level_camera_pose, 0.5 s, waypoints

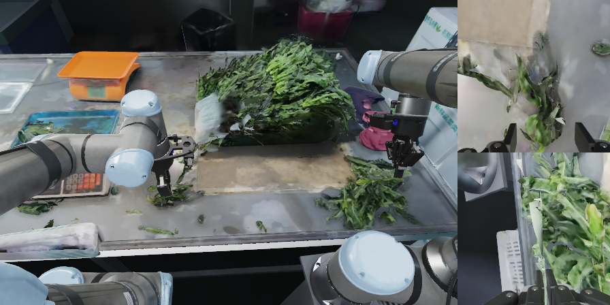R 496 591 416, -4 81 -58, 3 58 81, 8. L -180 636 401, -1 100 0, 20 0 -98, 61. Camera 725, 1 77 64, 100 -1 0
R624648354496581442503558581008 L455659350499600500520500402061

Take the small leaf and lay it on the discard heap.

R639664355507582443490557581008
